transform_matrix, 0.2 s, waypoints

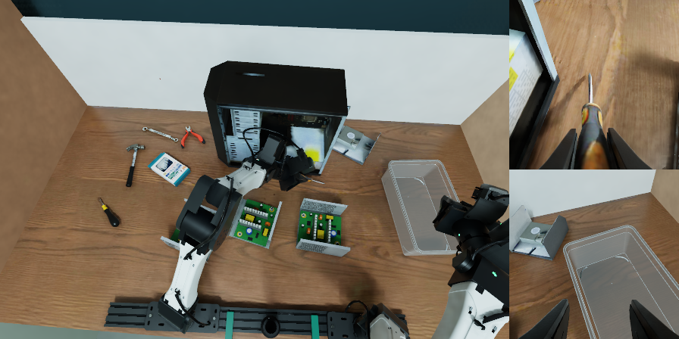R 274 -409 286, 85 -23 -47, -29 -96 -5, 39. L 435 -91 79, 15 -79 -59, -98 -20 2, 19. Camera 6 48 870, 50 3 -87, 6 -100 0
right matrix: 0.437 -0.286 0.853 0.274 -0.178 -0.957 -0.229 -0.409 0.882 -0.052 -0.469 0.286; gripper: 0.039
left matrix: 0.132 -0.979 0.153 0.435 -0.580 -0.201 -0.789 -0.091 0.804 0.016 -0.595 0.079; gripper: 0.019

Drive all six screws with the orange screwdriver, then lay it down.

right matrix: 0.437 -0.284 0.853 0.274 -0.178 -0.957 -0.228 -0.409 0.882 -0.052 -0.469 0.286
left matrix: 0.131 -0.980 0.151 0.434 -0.580 -0.200 -0.790 -0.089 0.804 0.016 -0.594 0.074; gripper: 0.017
